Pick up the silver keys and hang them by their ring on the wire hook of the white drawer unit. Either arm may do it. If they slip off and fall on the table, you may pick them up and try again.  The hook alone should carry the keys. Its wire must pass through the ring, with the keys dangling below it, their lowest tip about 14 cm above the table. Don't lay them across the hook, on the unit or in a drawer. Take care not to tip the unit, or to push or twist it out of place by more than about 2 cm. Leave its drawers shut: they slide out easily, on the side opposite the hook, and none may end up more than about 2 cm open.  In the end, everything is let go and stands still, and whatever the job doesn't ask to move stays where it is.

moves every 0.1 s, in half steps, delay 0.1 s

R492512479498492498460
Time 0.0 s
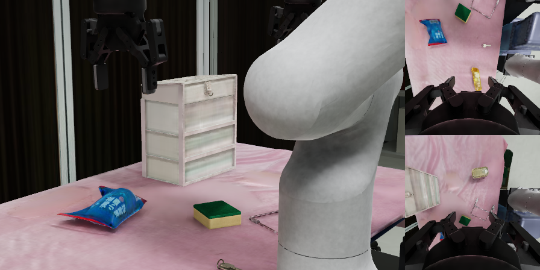C513 R546535588500600503580502440085e641452513 L469536488503600501582499443085e563452416

R484522460498482496460
R475534443496474496460
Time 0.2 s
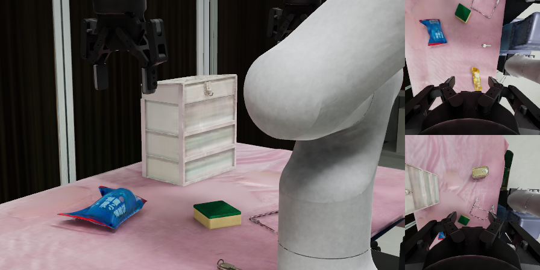C513 R545537584501600502584500445072e641452513 L469536488503600501582499443085e563452416

R473534443494472495471
R481524462494480495480
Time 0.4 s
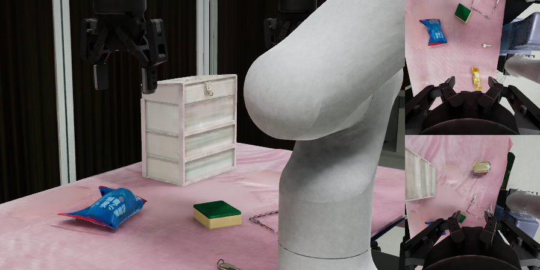C513 R543539579502600501588499452057e641452515 L469536488503600501582499443085e563452416

R481522462496480496490
R478526454496474498500
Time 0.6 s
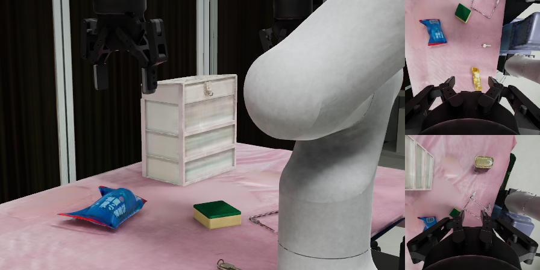C513 R541542575504600500591496460042e641451517 L469536488503600501582499443085e563452416

R480526456496480498500
R480528460494480497500
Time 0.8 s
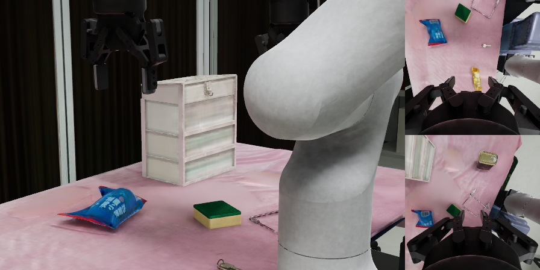C513 R539545569506600499595494468042e640451518 L469536488503600501582499443085e563452416

R478528456492472495500
R480524458494478497500
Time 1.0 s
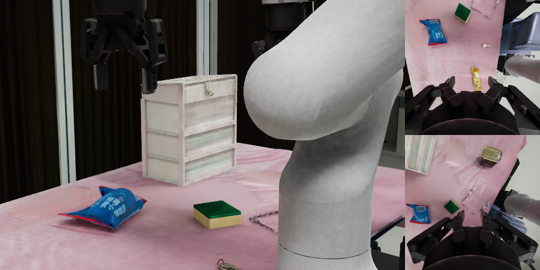C513 R538547566507600497597492477042e639450520 L469536488503600501582499443085e563452416

R478524458496480498500
R480526454494474497500
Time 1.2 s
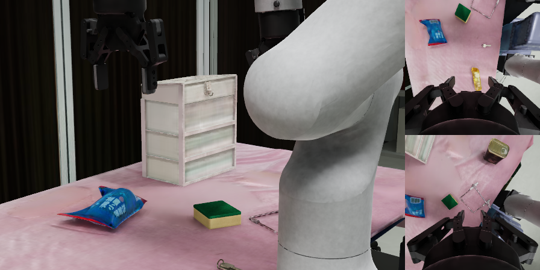C513 R535550561509600496599491485042e636448523 L469536488503600501582499443085e563452416

R480526456494480497500
R478526458494480497500
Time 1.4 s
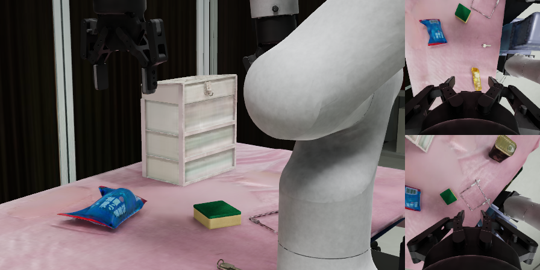C513 R534553555510599495599489495042e635448524 L469536488503600501582499443085e563452416

R478524456492474497500
R480524456494480497500
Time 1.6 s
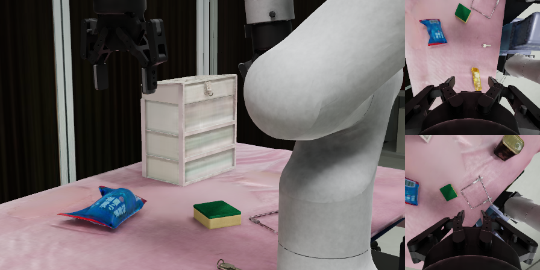C513 R532555552512599494599489504042e632447526 L469536488503600501582499443085e563452416

R478526460494480497500
R480526456492474497500
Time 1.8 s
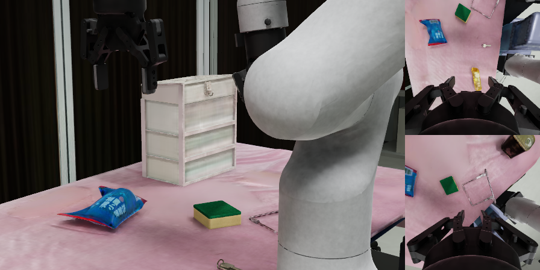C513 R530558546514599493598488514042e627445528 L469536488503600501582499443085e563452416

R480524456492480497500
R478526458494480499500
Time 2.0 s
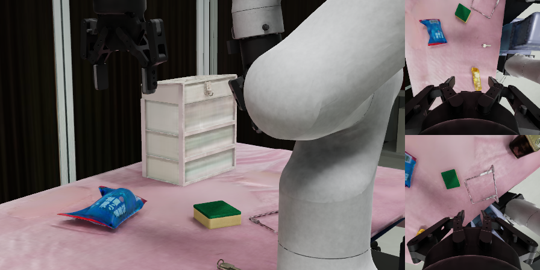C513 R528561542515598491597487521042e625445529 L469536488503600501582499443085e563452416

R478528456492474499500
R480526456492480497500
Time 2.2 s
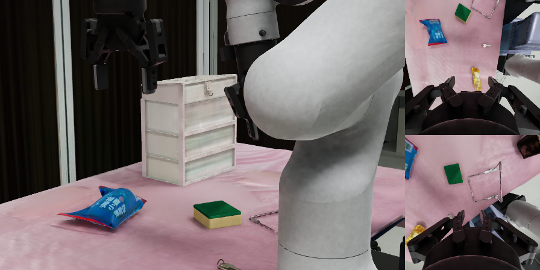C513 R526563538516598490595487530042e621444531 L469536488503600501582499443085e563452416

R478528456492480497500
R478526456490474499500
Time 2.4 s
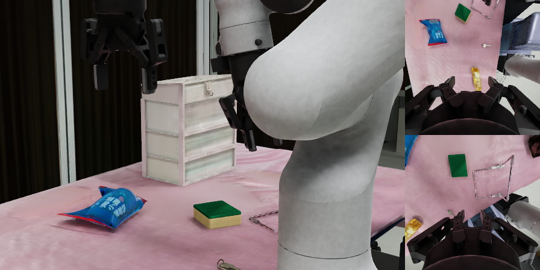C513 R524566533518598489592487538042e615444532 L469536488503600501582499443085e563452416

R482524456492480499500
R480528458492480499500
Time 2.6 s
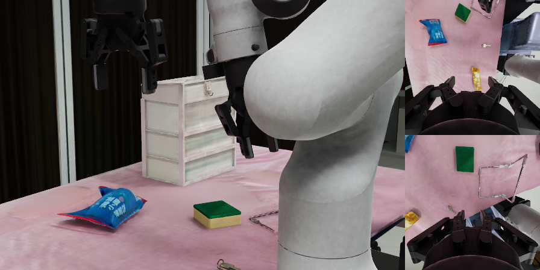C513 R522569528520597488588488546042e611444532 L469536488503600501582499443085e563452416

R476528456490474499500
R480526458492480499500
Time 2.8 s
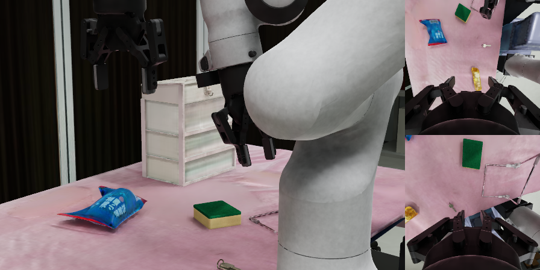C513 R520571524521597487583489554042e607444533 L469536488503600501582499443085e563452416

R480530458492482499500
R480530458488474501500
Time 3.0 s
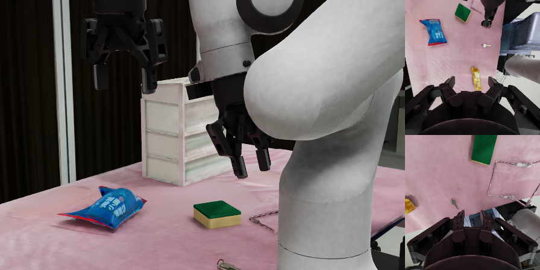C513 R518575519523596486579490561042e601444533 L469536488503600501582499443085e563452416

R482528458490480499500
R481530464492484499500
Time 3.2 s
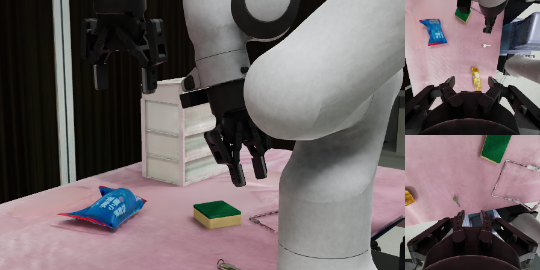C513 R516578514524596484573493568042e597445533 L469536488503600501582499443085e563452416

R484524472492482499500
R483526464492482499500
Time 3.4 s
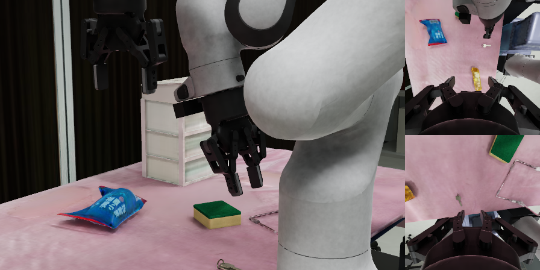C513 R515580511526595483568495573042e592446533 L469536488503600501582499443085e563452416

R486522473494488499500
R489518485496492502500
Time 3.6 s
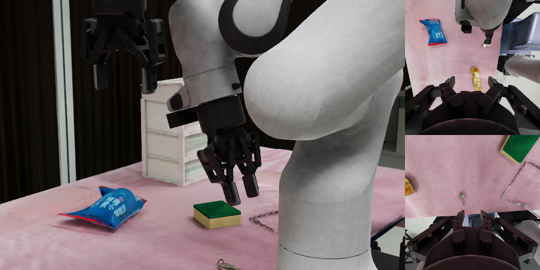C513 R513583508527595482564496577042e588447533 L469536488503600501582499443085e563452416

R495518491496492502500
R495520489496494500500
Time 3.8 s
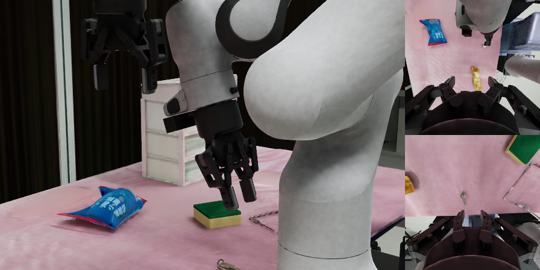C513 R513584507527594482561498579042e586448533 L469536488503600501582499443085e563452416

R495516491498496500500
R493512493498496500500
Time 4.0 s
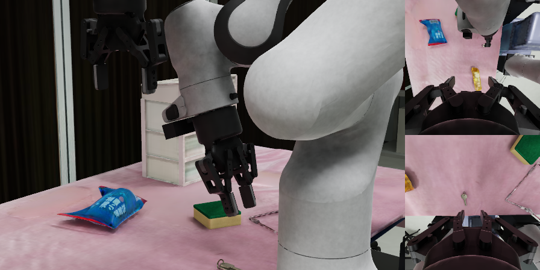C513 R512587506528594481560498580042e584449533 L469536488503600501582499443085e563452416

R495512493498494500500
R495516493498494500500
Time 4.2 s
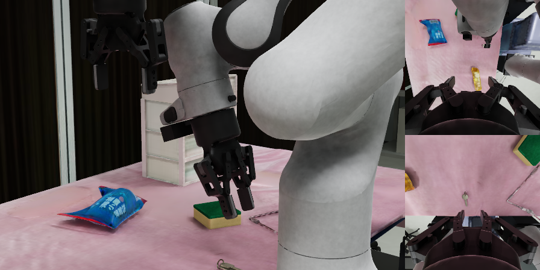C513 R512587505528594481559499581042e582449533 L469536488503600501582499443085e563452416

R494512495
R498506496
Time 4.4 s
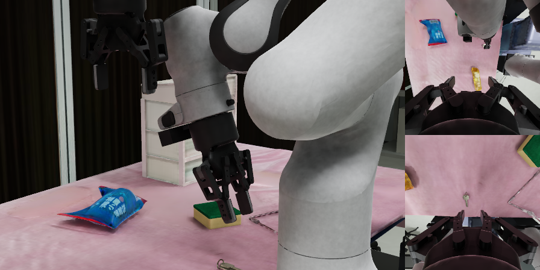C513 R512589505529594481557500582042e581450533 L469536488503600501582499443085e563452416

hold
hold
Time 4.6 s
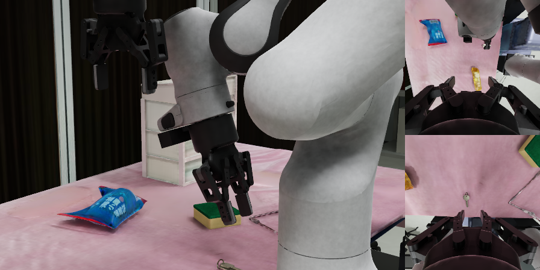C513 R511589504528594481557500582042e580450533 L469536488503600501582499443085e563452416

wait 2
R495526493500498500500
R489550487500496500500
R489544489
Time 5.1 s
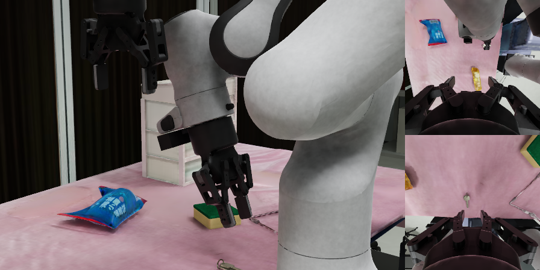C513 R511592503529594481556500583042e578451533 L469536488503600501582499443085e563452416

R491532493
R492522495500498502500
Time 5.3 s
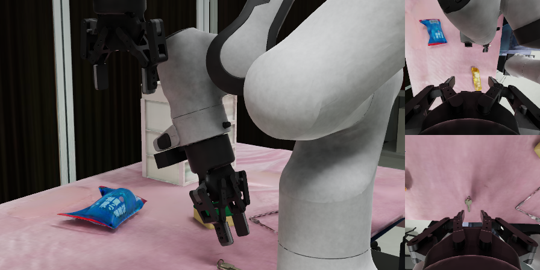C513 R510597502529594481555500583042e573454533 L469536488503600501582499443085e563452416

R495532491
R495534491
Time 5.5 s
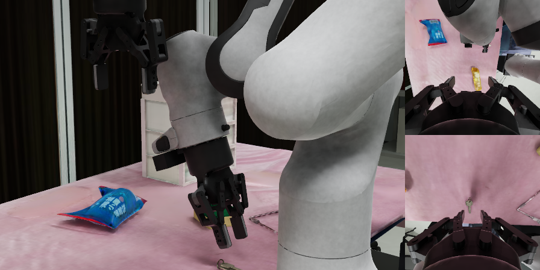C513 R509600502528594481555500584042e571455533 L469536488503600501582499443085e563452416

R492518495
R494512497
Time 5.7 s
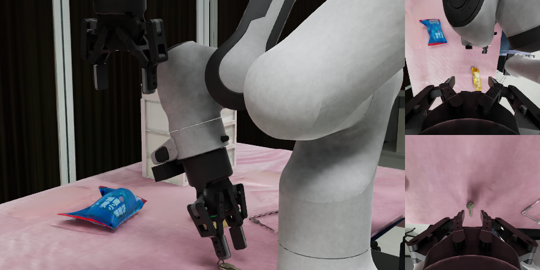C513 R509603501528594481555500584042e568456533 L469536488503600501582499443085e563452416

R496512498
R498516496
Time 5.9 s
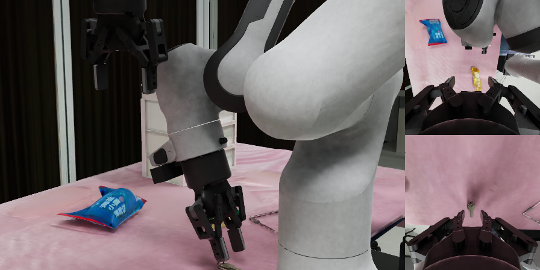C513 R508604501528594481555500584042e567457533 L469536488503600501582499443085e563452416

R496516498
R496514498
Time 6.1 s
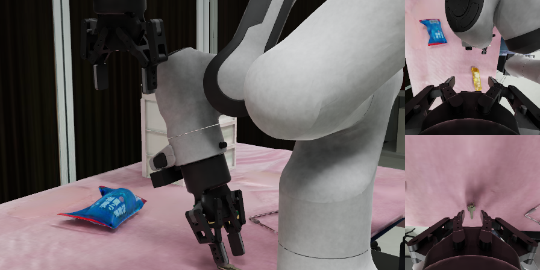C513 R508605500528594481555500584042e566458533 L469536488503600501582499443085e563452416

R496510498
R498504500
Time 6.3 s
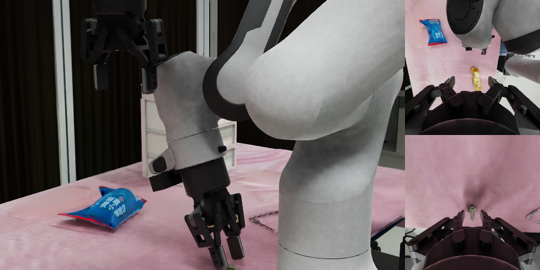C513 R508607500528594481555500584042e565459533 L469536488503600501582499443085e563452416

hold
hold
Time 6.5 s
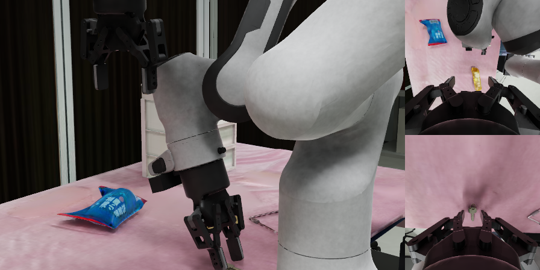C513 R508607500528594481555500584042e564459533 L469536488503600501582499443085e563452416

hold
R500506500500498500500
R500512498
R500512498
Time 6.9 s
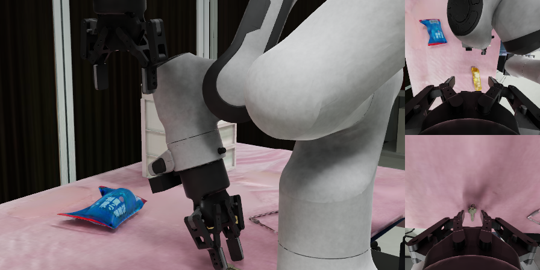C513 R508608500529594481554500584042e564459532 L469536488503600501582499443085e563452416

R500506500
R500500502500500500460
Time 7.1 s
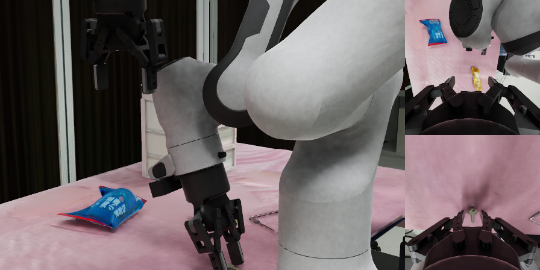C513 R508609500529594481554500584042e563460532 L469536488503600501582499443085e563452416

R500500500500500500460
R500500500500500500461
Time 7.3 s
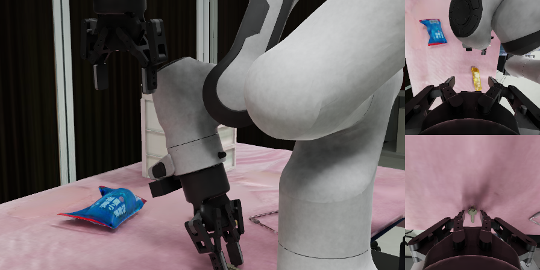C513 R508609500529594482554500584034e563460532 L469536488503600501582499443085e563452416

R500502498500500500470
R500504498500500500479
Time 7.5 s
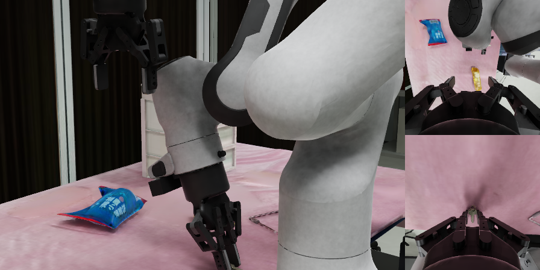C513 R508609500529594482554500584021e563460532 L469536488503600501582499443085e563452416

R500504498500500500479
R500504500500500500479
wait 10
R503480506
R507458513
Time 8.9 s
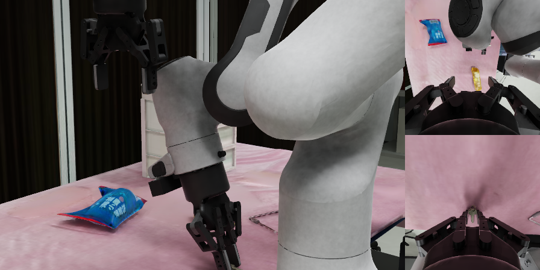C513 R508608500528594482554500584021e565459532 L469536488503600501582499443085e563452416

R506434545500502504490
R504428569501504510490
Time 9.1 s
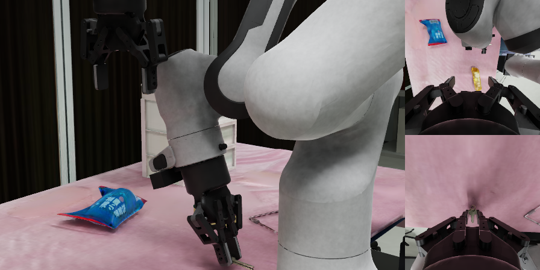C513 R508602503527595482555500584021e570456533 L469536488503600501582499443085e563452416

R501448578501504512490
R500466566501504510490
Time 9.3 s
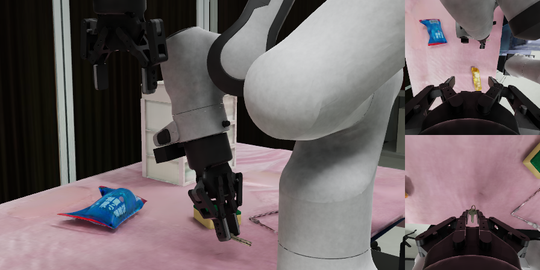C513 R508597510523596482556502583021e575453534 L469536488503600501582499443085e563452416

R492474560501504510490
R496484538499502506490
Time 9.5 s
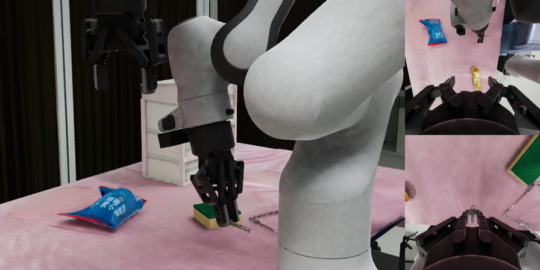C513 R507594517519596482557504582021e579450536 L469536488503600501582499443085e563452416

R498482542499502506490
R495480550501504508490
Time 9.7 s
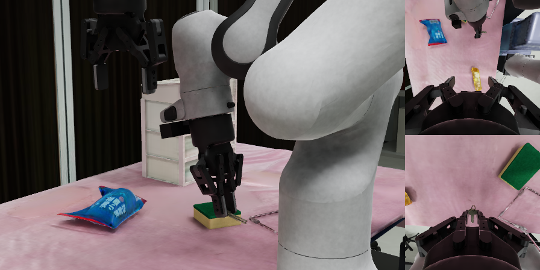C513 R507592521517597482558505582021e581449536 L469536488503600501582499443085e563452416

R493472572501506512490
R502480544499502508490
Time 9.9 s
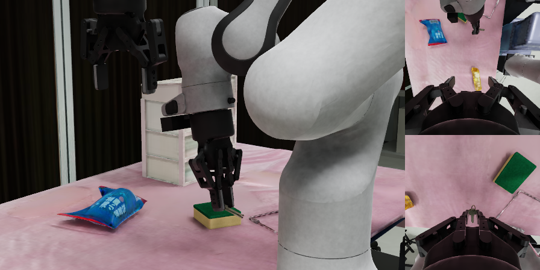C513 R506589530512598482560507580021e584448537 L469536488503600501582499443085e563452416

R501484536499502506490
R494480548501504508490
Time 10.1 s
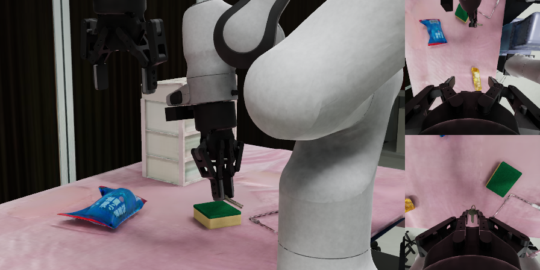C513 R506589532510598482560508580021e586448538 L469536488503600501582499443085e563452416

R493472572501504512490
R502482544499502508490
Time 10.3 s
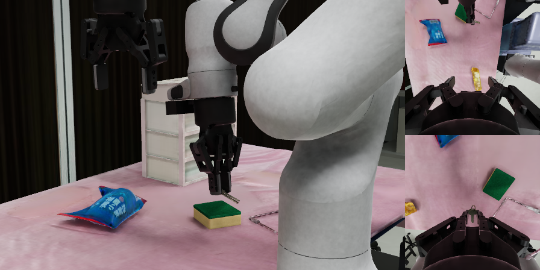C513 R505586538506598483561510579021e588447538 L469536488503600501582499443085e563452416

R501484534499502506490
R498480546501504510490
